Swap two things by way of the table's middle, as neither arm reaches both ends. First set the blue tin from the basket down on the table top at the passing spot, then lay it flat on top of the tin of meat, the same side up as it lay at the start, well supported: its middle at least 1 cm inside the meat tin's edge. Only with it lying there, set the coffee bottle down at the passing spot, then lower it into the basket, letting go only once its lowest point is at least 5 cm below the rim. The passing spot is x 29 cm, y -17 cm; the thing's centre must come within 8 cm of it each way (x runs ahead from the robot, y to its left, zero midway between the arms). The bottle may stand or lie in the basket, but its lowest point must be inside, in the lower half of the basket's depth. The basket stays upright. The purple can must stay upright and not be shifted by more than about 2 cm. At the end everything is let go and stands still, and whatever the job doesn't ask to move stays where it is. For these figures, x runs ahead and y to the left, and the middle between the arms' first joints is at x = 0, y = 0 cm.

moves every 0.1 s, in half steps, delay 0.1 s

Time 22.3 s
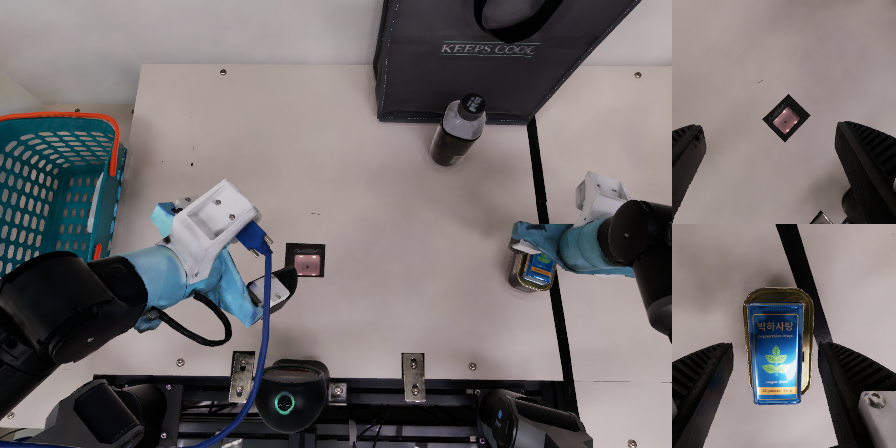C574 R580656282505599511593499464062 L474625281540584537568500427092

R498508496
R500506497
hold
hold
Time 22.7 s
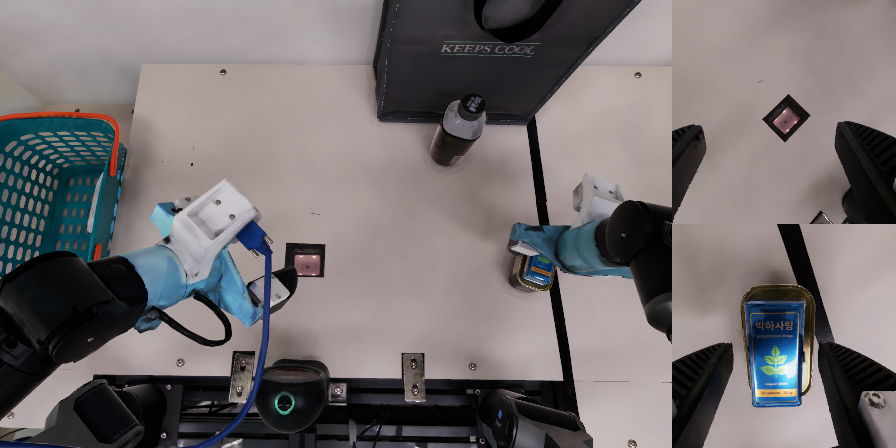C574 R580658282505599510593499464062 L474625281540584537568500427092

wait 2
R500480500507500498500
R499460501511500497500
R496420507523498494500
R492388511530496492500
R468380542534484494515
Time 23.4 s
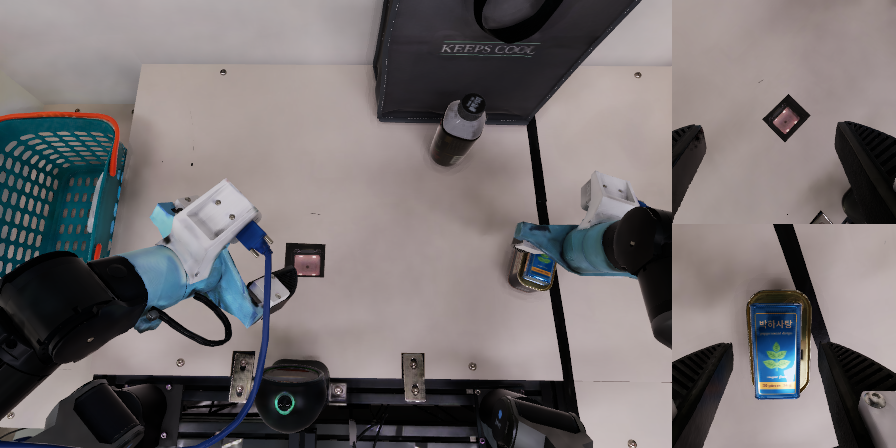C574 R580651283507598518593500464062 L474625281540584537568500427092

R446388568532470495515
R424412594532460495519
R413430605532456495512
R412454612532458495511
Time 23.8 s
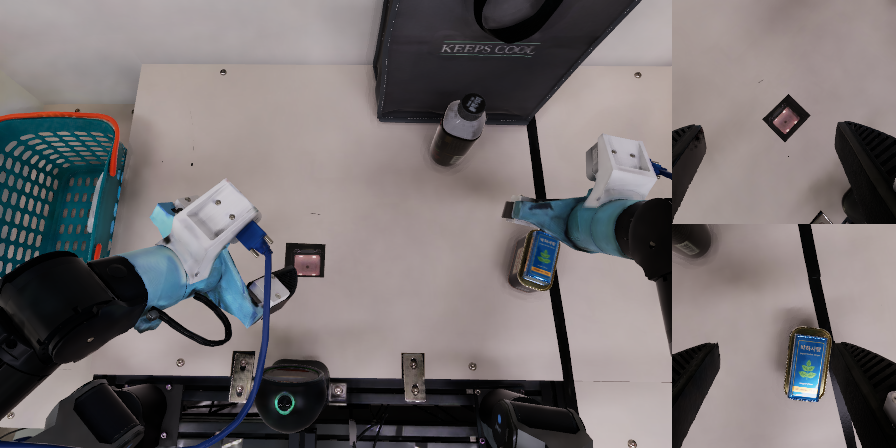C574 R572636294505593535598502480084 L474625281540584537568500427092

R413466616532460495506
R423476606532466495505
R431480595531472497500
R444482576527478498500
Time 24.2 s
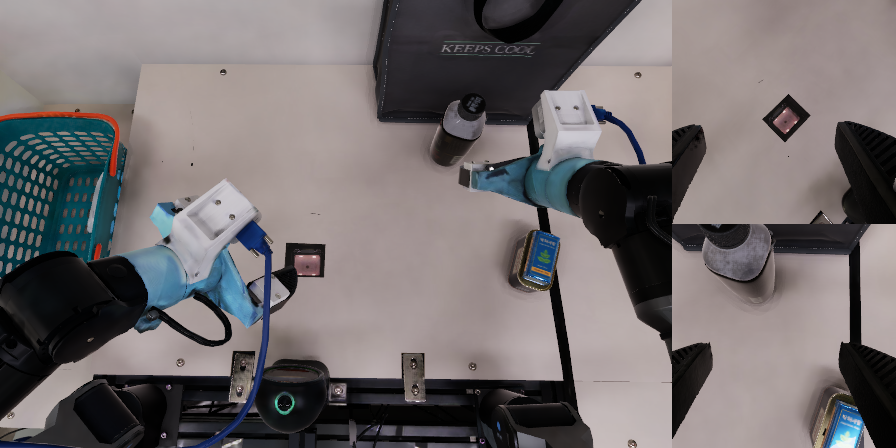C574 R559633311498587549600501501093 L474625281540584537568500427092

R453484563524482498500
R471482542516488498500
R482482524511494500500
R490482513506498500500
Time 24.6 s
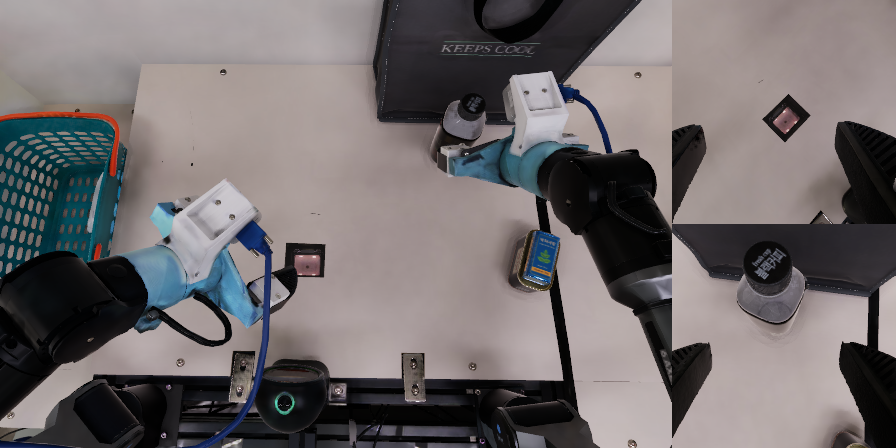C574 R554634319495582557600500510094 L474625281540584537568500427092

R490482510506498500500
R492484509
R492484509
R493486507
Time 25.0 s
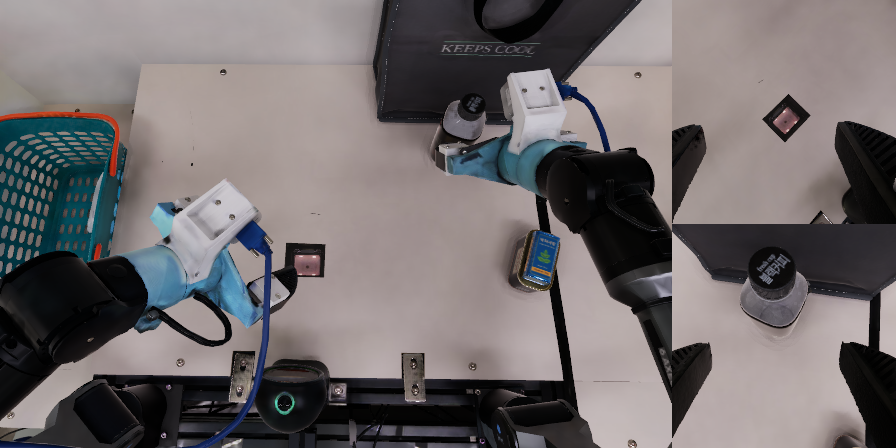C574 R553633320494582557599499511094 L474625281540584537568500427092

R496490504
R500496503
hold
hold
